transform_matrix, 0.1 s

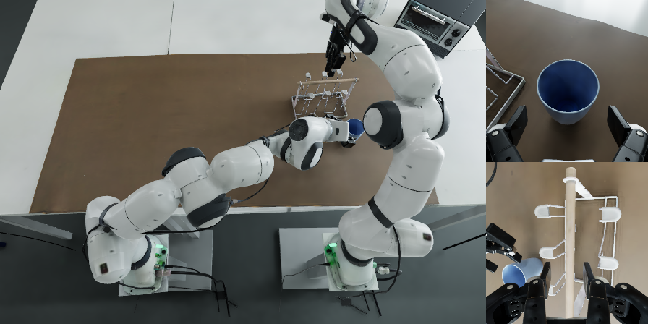R 622 -337 216, -35 10 -93, 94 7 -35, 39. L 424 -408 102, 35 -70 -62, -89 -46 1, 87. Camera -149 -3 1074, 41 1 -91, -1 -100 -1
right matrix: -0.029 0.935 -0.352 0.622 0.993 0.067 0.097 -0.337 0.115 -0.347 -0.931 0.216; gripper: 0.039
left matrix: 0.291 -0.889 0.352 0.424 -0.551 -0.457 -0.699 -0.408 0.782 0.010 -0.623 0.102; gripper: 0.087

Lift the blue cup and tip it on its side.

right matrix: -0.048 0.962 -0.270 0.608 0.996 0.066 0.060 -0.341 0.075 -0.266 -0.961 0.236; gripper: 0.038
left matrix: 0.277 -0.890 0.362 0.436 -0.538 -0.456 -0.709 -0.431 0.796 0.001 -0.605 0.089
